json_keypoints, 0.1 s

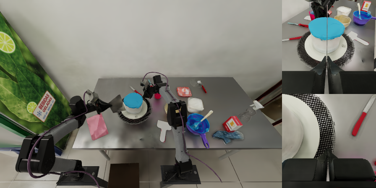R 537 -97 119, 28 76 -58, 94 -35 -1, 0. L 359 140 236, 42 -90 -4, -91 -42 2, 2. Camera -115 -69 869, 67 0 -74, -1 -100 0
{"right": {"points": [504.1, -188.7, 189.3, 527.8, -93.5, 119.3, 546.5, -100.5, 119.1]}, "left": {"points": [308.2, 248.2, 241.1, 349.1, 134.9, 236.4, 369.0, 144.3, 236.0]}}

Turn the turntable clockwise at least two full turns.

{"right": {"points": [482.0, -199.1, 171.6, 508.2, -101.5, 106.2, 526.9, -108.7, 105.9]}, "left": {"points": [308.1, 248.2, 241.1, 350.0, 135.4, 236.5, 368.1, 143.9, 236.1]}}
